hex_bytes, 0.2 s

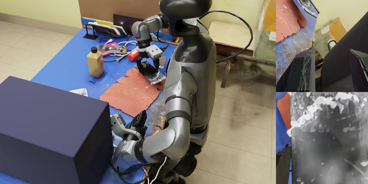R 49 728 918, 23 92 -33, -82 1 -57, 67. L 10 692 635, 30 -2 95, 54 -82 -19, 28. Camera 783, 0 68 73, 100 0 0

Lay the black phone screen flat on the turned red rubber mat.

82E9728128C68136193D4800800800800800800A67
